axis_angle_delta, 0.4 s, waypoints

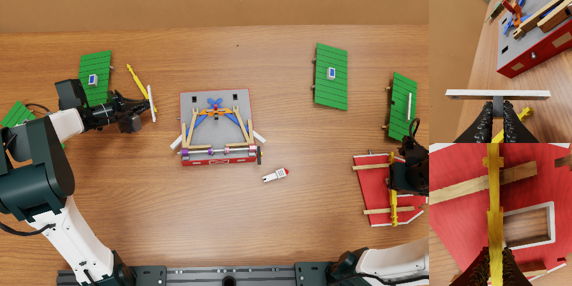R 212 -439 40, -2 2 -100, -21 -98 -2, 11. L 449 219 79, 42 -85 -31, -64 -3 -77, 9. Camera 67 33 789, 35 0 -94, -2 -100 0

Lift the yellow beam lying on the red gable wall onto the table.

right position: 2.1 3.3 2.7; rotation: -0.68 -0.64 0.37 2.9; gripper: 0.0
left position: 0.0 0.0 0.0; gripper: 0.0
